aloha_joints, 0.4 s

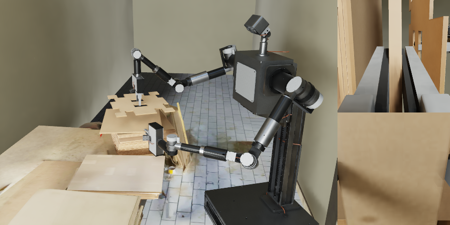R joints 164 -86 -91 -57 3 131 -4, 689 -338 242, 0 0 -100, 4 -100 0, 59. L joints -126 -81 140 -70 -122 35 1, 703 -27 176, 25 -97 -2, -1 -2 100, 5. Torso joints 530. Base. Camera 1004 1676 913, -23 -91 -34, -97 24 0
[-2.198, -1.408, 2.445, -1.220, -2.129, 0.605, 0.015, 0.06, 2.855, -1.494, -1.586, -0.998, 0.053, 2.287, -0.077, 0.72, 0.530, 0.000, 0.000, 0.000]

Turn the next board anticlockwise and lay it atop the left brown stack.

[-2.077, -1.198, 2.584, -1.593, -2.094, 0.120, -0.091, 0.00, 2.855, -1.494, -1.586, -0.998, 0.053, 2.287, -0.077, 0.49, 0.530, 0.000, 0.000, 0.000]
